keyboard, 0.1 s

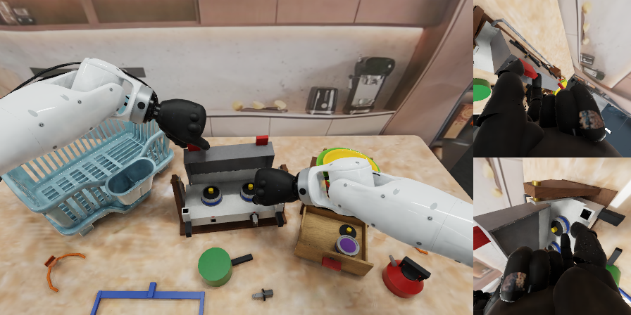R 84 560 404, 7 95 30, 94 4 -35, 19, tips -2 -138 182, -5 -161 182, -10 -140 106, 3 -137 95, 18 -130 87. L -110 428 469, -1 99 15, 99 0 11, 27, tips -5 135 182, -4 174 179, -15 141 92, 4 140 85, 17 139 82. Camera 692, -1 71 70, 100 1 0

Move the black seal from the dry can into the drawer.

R> a6 r1 w2 z4 L> x27
